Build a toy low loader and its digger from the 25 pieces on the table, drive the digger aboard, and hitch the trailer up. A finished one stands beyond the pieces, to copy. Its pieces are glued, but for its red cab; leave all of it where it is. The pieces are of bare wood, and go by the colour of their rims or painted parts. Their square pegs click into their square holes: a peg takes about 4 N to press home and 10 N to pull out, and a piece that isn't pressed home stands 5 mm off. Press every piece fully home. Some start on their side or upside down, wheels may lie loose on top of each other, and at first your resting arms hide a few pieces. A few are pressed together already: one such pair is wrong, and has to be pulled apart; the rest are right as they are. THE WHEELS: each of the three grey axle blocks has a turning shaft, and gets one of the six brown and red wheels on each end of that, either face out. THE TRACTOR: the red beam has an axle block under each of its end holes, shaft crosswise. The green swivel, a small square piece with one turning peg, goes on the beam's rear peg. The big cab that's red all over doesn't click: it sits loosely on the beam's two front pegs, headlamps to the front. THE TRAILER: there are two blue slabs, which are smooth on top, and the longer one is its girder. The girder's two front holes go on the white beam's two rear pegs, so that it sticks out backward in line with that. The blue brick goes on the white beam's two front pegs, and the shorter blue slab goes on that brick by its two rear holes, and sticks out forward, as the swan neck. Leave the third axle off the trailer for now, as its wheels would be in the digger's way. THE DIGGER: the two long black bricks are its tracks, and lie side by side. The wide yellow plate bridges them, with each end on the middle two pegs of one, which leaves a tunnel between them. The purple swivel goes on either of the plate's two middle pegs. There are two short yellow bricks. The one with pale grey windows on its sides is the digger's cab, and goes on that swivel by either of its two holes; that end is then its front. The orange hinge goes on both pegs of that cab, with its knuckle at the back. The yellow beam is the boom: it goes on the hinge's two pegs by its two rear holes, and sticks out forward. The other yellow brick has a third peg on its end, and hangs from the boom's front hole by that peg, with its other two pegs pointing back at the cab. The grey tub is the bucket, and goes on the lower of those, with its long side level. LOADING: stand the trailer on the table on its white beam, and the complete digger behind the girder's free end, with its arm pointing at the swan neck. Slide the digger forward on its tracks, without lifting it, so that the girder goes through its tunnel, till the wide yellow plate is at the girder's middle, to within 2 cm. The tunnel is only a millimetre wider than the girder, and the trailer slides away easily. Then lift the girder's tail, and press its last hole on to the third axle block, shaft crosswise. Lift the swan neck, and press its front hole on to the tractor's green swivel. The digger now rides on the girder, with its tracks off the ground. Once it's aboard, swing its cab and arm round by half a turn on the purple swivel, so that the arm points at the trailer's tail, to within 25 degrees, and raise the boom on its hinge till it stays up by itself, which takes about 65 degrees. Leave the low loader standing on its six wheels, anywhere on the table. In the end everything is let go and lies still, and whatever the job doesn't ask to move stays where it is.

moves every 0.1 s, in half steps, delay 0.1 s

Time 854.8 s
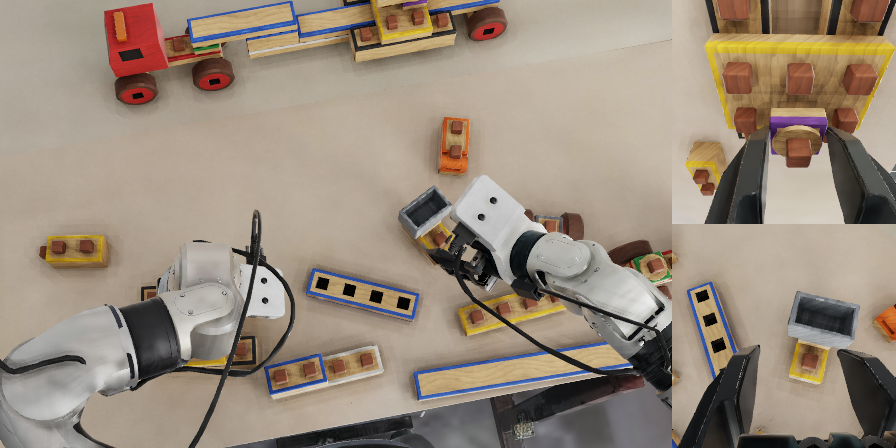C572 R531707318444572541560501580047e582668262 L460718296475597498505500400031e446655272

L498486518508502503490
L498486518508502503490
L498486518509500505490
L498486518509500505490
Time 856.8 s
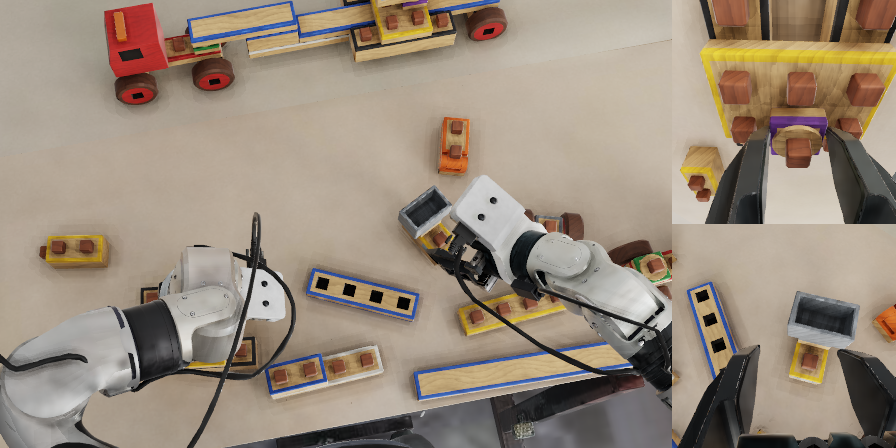C572 R531707318444572541560501580047e582668262 L460720296475597499506500400030e446657272

L499498508
L499498508
L499498508
L499498508
L499498508
L499498508
L499498508
L499498508
L499498508
L499498508
L500500504500502502490
L500500500500500500490
L500500500500500500514
L500500502500500500506
hold
L499492510
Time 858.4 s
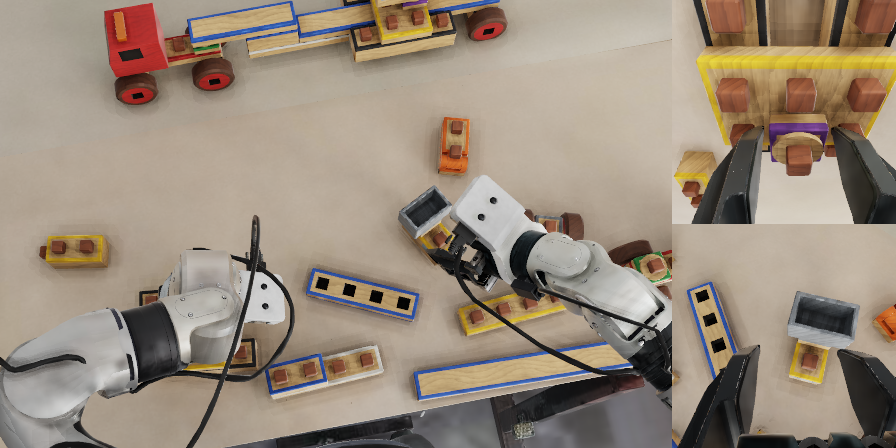C572 R531707318444572541560501580047e582668262 L460721295476597497506499400036e446658272

L499490510
L499490510
L499490510
L501482512506502503500
L501474512506502503500
L503458510
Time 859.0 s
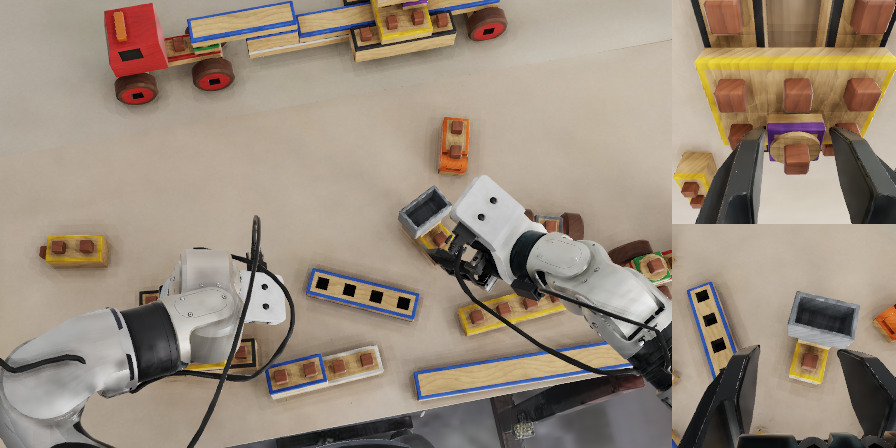C572 R531707318444572541560501580047e582668262 L460719295477597498506499400036e446656272

L505444509
L503458506
L501480506
L499494506
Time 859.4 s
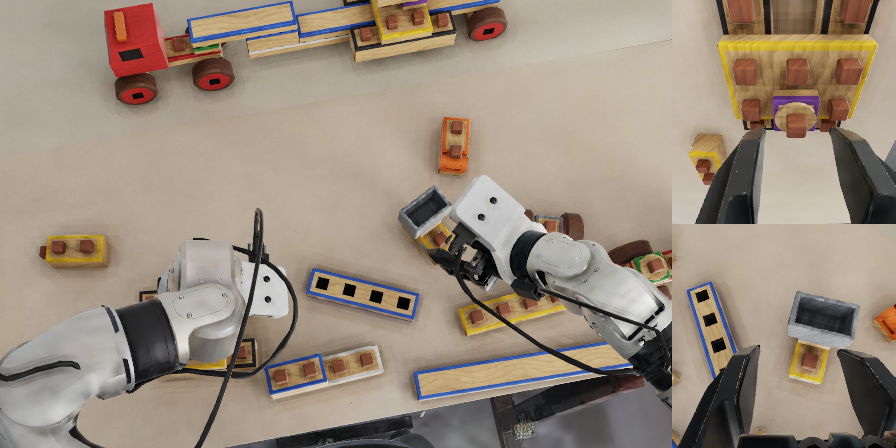C572 R531707318444572541560501580047e582668262 L461713295476597498506499400036e446652271

L499494508
L499494508
L499494508
L499492508
L499492510
L499492510
L499492510
L499492510
L499492510
L499492510
R524500505 L486482519506516505534
R549500508 L475472525507530507534
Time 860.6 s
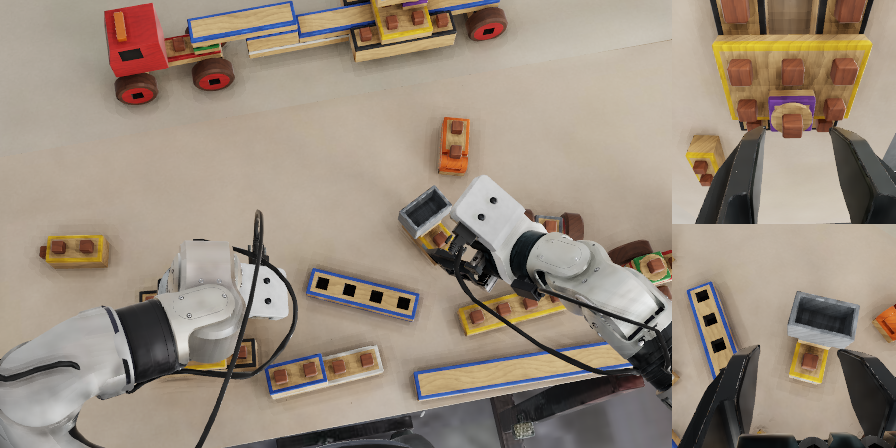C572 R531707318444572541560501580047e583668261 L461713295476597498504499400049e445651270

R567498514 L467472528509542509520
R567496516 L467478526507546509500
R543494513 L467482526507548509500
R519496508 L469484527507548509500
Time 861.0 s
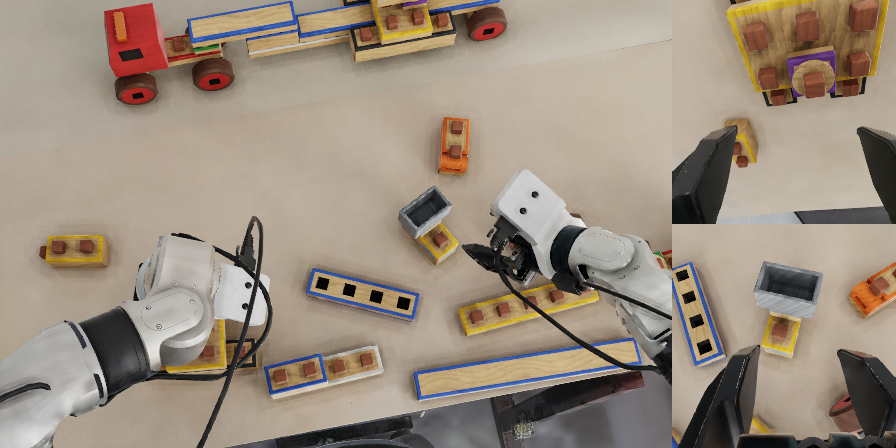C572 R542707320444572541560501580047e584666258 L454708299474596508480503402068e442648265

R504498502 L469488527507548511500
L469488529509548511500
L466490530509546509500
L466490530509546509500
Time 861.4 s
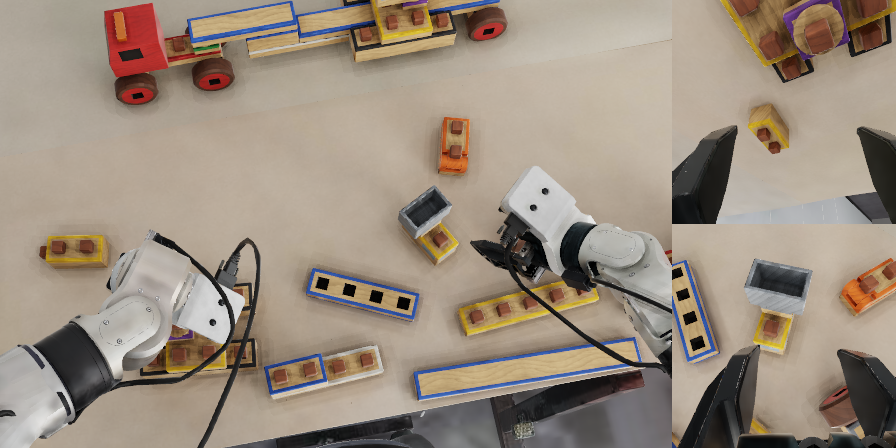C572 R543707320444572541560501580047e584666258 L449707303474595518455504411068e437648259

L468492531509546509500
L468492531509546509500
L466494530509546509500
L467496528507546509500
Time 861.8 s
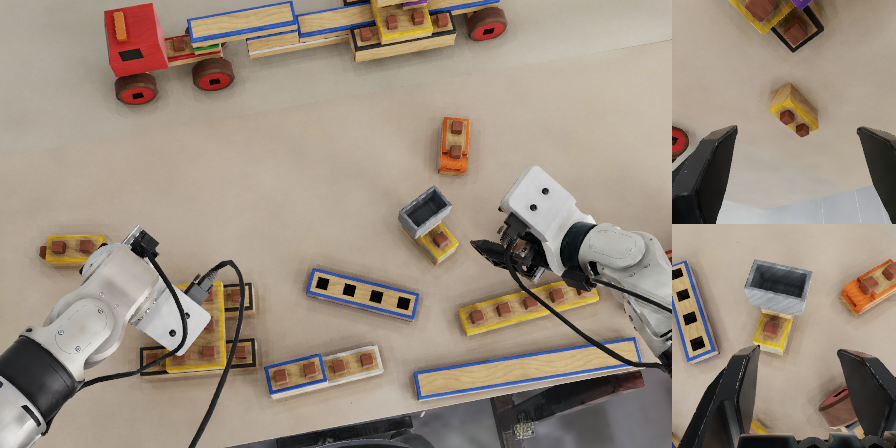C572 R543707320444572541560501580047e584666258 L443707307477593529433506426068e434649254

L467498526507546511500
L467502524507546511500
L465504524507546511500
L463508524505544509500
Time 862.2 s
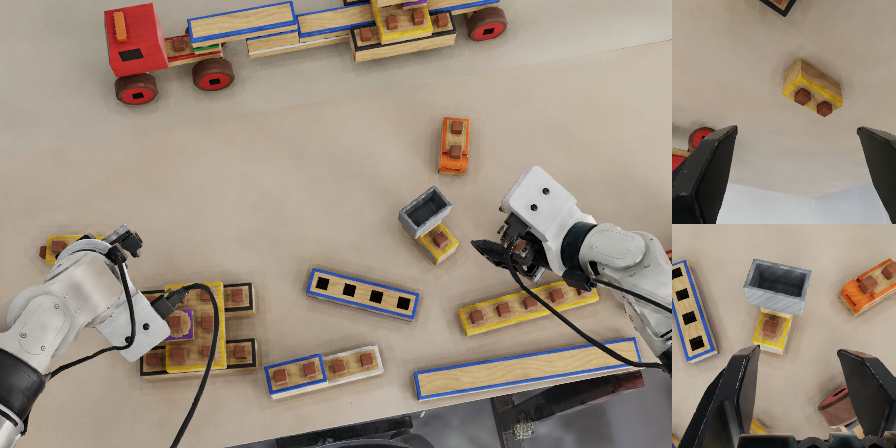C572 R543707320444572541560501580047e584666258 L438707311482591538415505448068e432650252

L463512522505544509500
L461514522505544509500
L463520522505544511500
L461524522505538511500
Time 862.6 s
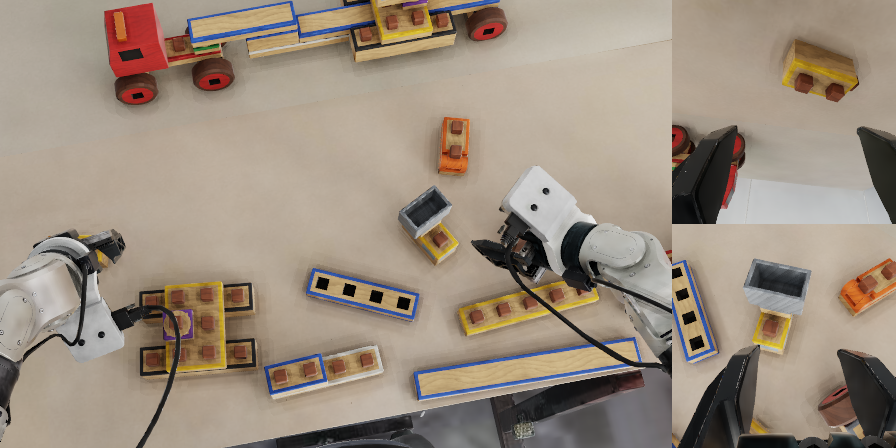C572 R543707320444572541560501580047e584666258 L432710315491589545404504472068e432651252

L472518517505528509500
L476514513505520507500
L485514512504516504500
L485514512504514504500
